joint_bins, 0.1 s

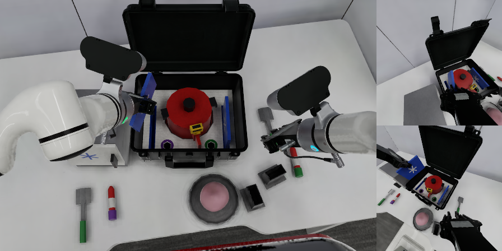R joints 35 71 -135 -115 47 63 45, 352 -176 197, 38 19 -90, 45 -89 0, 21. L joints -58 -86 140 95 -37 -61 -54, 459 87 219, 55 -21 -81, -42 -91 -6, 8. Camera 107 26 827, 42 -5 -91, -11 -99 0

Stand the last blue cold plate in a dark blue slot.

128 128 128 128 128 128 128 91 110 115 122 90 107 117 131 0
